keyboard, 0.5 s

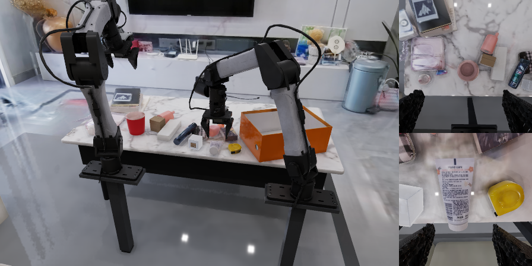R 65 530 932, 3 100 -3, 97 -3 -22, 69. L -291 297 1063, 8 90 43, 98 1 -20, 94. Camera 602, 0 49 87, 100 0 0

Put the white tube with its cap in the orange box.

R> a1 f41 s2 q1 x1
